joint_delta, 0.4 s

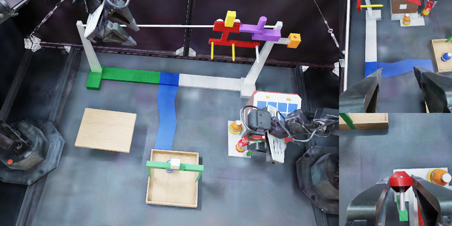R joints -20 -29 57 22 29 -35, 57 -182 114, 1 58 -82, 100 -1 1, 25. L joints 55 -14 11 -43 66 62, 228 143 327, -2 -76 -65, -100 0 2, 40. Camera -230 25 838, 44 2 -90, 9 -100 2

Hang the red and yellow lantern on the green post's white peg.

R485473520509513483494 L500500500500500500501
